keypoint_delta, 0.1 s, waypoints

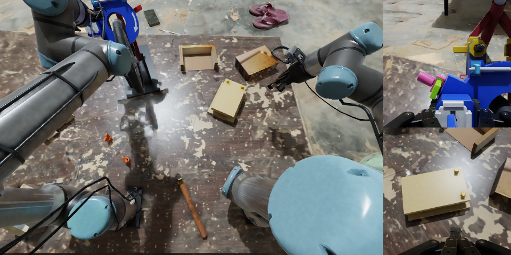R 355 562 406, -27 94 21, 62 0 79, 0. L -371 421 585, -22 69 69, 95 0 30, 51. Camera 780, 2 93 36, 100 -2 0

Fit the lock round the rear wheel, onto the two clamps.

R500501499497499498502499506 L500500500462502488537502512
